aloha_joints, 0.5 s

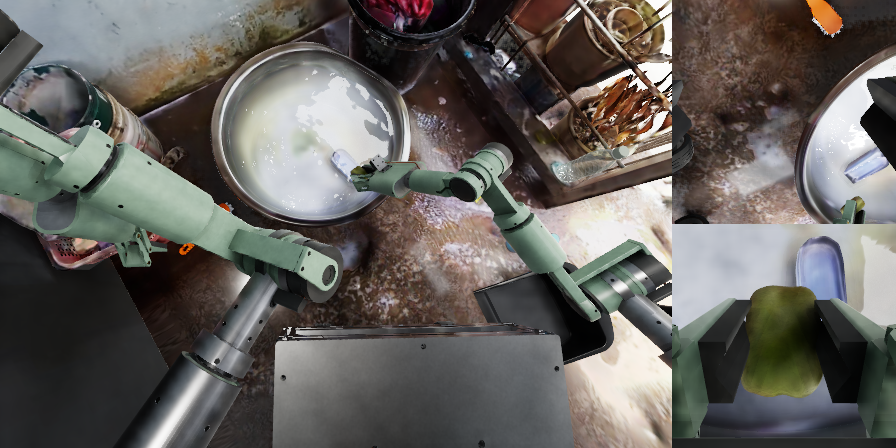R joints 149 -100 -115 -48 29 66 3, 577 72 160, 36 40 -84, 64 -76 -9, 31. L joints 10 108 -135 -102 81 143 -31, 397 452 401, -2 -3 -100, 100 3 -2, 75. Camera 312 200 896, 17 -8 -98, 0 -100 8
[0.173, 1.889, -2.364, -1.787, 1.421, 2.504, -0.541, 1.00, 2.593, -1.738, -1.999, -0.843, 0.500, 1.147, 0.046, 0.41]

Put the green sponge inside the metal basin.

[0.173, 1.889, -2.364, -1.787, 1.421, 2.504, -0.541, 1.00, 2.716, -1.899, -2.014, -0.261, 0.575, 0.766, -0.154, 0.00]
